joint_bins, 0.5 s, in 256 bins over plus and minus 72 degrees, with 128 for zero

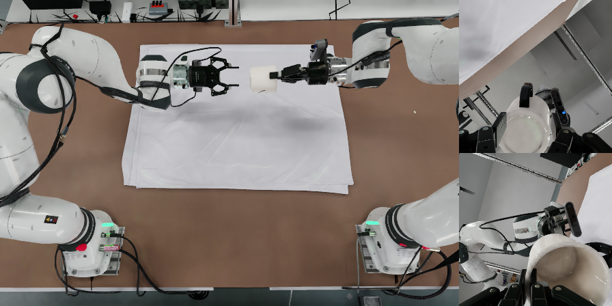R joints 18 15 0 -131 103 105 -75, 471 -119 271, 1 100 -9, 33 -9 -94, 8. L joints -9 41 -23 -108 -104 117 10, 525 1 199, 0 -100 -2, 78 -1 63, 58. Camera -98 23 1035, 36 1 -93, -1 -100 -1

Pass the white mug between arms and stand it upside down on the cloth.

129 128 127 128 128 128 128 0 128 128 128 128 128 128 128 166
